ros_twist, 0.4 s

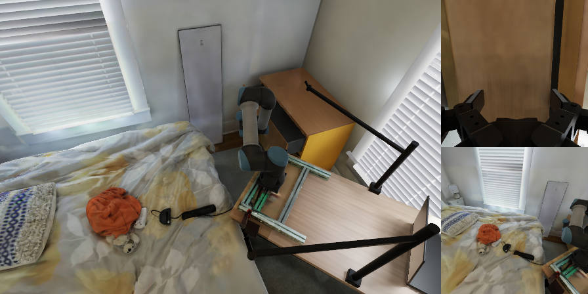R 294 -595 -25, -50 -68 -54, -35 -41 84, 85. Camera -177 872 1393, 34 -56 -76, -85 -53 0

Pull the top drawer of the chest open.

twist: {linear: {x: 0.094, y: 0.122, z: 0.006}, angular: {x: 0.13, y: -0.10, z: 0.00}}
gripper: {position: 0.085}
